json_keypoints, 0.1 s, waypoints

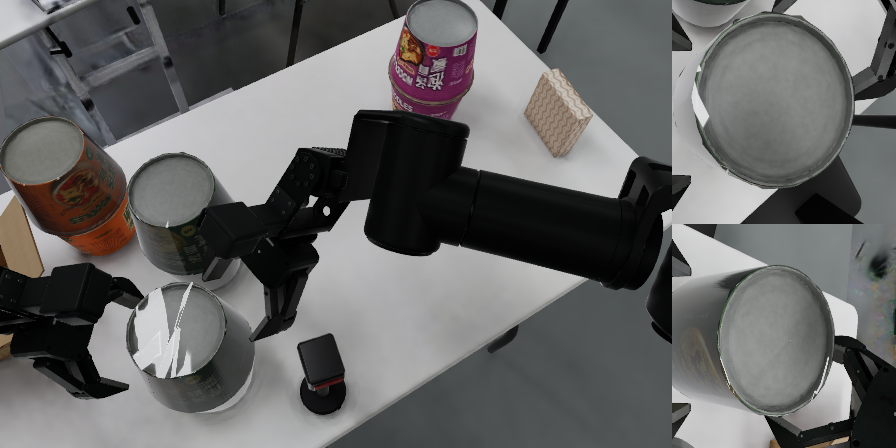R 479 96 155, -15 69 -70, 97 22 1, 88. L 491 216 152, -25 -42 -87, -85 52 -1, 88. Camera 234 87 781, 41 -21 -89, -46 -89 0
{"right": {"points": [497.1, 13.0, 239.3, 425.8, 84.1, 154.5, 531.2, 108.2, 155.1]}, "left": {"points": [521.9, 267.1, 256.7, 445.3, 244.7, 152.0, 537.5, 188.1, 152.6]}}

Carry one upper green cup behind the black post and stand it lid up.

{"right": {"points": [492.8, 28.4, 217.4, 421.6, 99.6, 132.8, 526.5, 123.4, 133.0]}, "left": {"points": [518.5, 249.9, 239.7, 442.3, 226.6, 135.1, 534.9, 171.5, 135.3]}}
